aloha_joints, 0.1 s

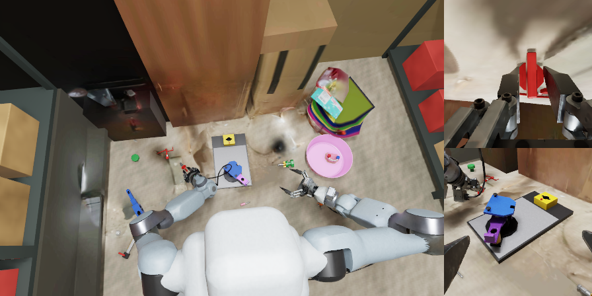R joints -49 12 -50 88 50 47 -15, 317 -272 232, 58 74 -36, 79 -61 1, 101. L joints 40 -68 42 -64 97 21 63, 473 224 18, 57 41 -71, -58 81 0, 23. Camera 51 38 1493, 34 -2 -94, -11 -99 -1
[0.706, -1.192, 0.728, -1.117, 1.692, 0.362, 1.098, 0.22, -0.855, 0.212, -0.881, 1.539, 0.880, 0.812, -0.270, 1.00]

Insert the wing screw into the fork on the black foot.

[0.706, -1.192, 0.728, -1.117, 1.692, 0.362, 1.098, 0.20, -0.855, 0.212, -0.881, 1.539, 0.880, 0.812, -0.270, 0.99]
